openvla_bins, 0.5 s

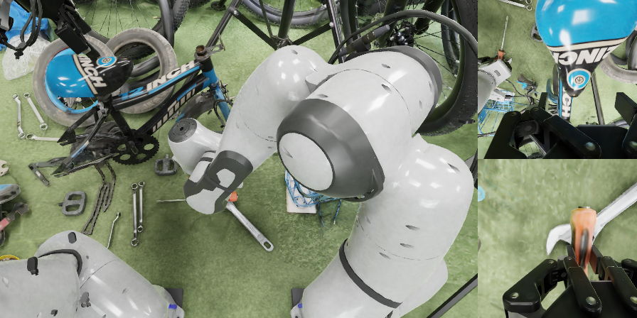R -64 115 965, 17 52 84, 5 84 -54, 27. L -331 -258 713, 29 36 89, -41 -79 45, 89. Camera 908, 0 -54 -84

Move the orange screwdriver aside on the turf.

110 137 114 128 157 180 0 128 128 128 128 128 128 255
